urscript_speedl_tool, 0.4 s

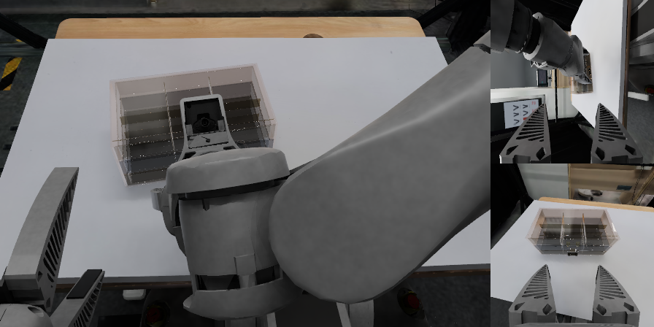R -38 485 297, -12 82 57, 98 0 20, 118. L -144 365 174, -4 35 94, 1 94 -35, 119. Camera 554, 3 82 57, 100 -3 0

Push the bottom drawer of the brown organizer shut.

halt
